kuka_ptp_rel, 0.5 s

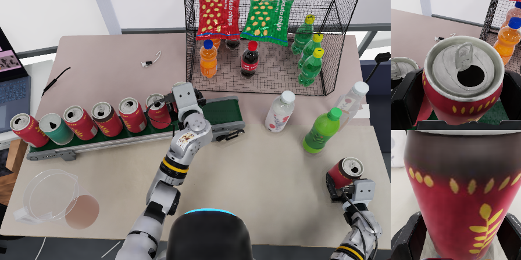R joints -5 -47 -29 42 33 -3 48, 303 -387 35, 96 11 -25, 11 -99 -2, 66. L joints -71 1 -8 22 -39 42 62, 465 80 210, 90 31 -31, 34 -94 4, 66. Camera 10 -6 853, 47 6 -88, 4 -100 -4

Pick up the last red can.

R: PTP_REL {A1 0.12, A2 0.06, A3 -0.14, A4 -0.06, A5 0.18, A6 0.12, A7 -0.07}
R: GRIP(49.8)
L: PTP_REL {A1 4.94, A2 0.60, A3 -3.39, A4 1.98, A5 1.71, A6 -3.60, A7 -5.68}
L: GRIP(50.1)
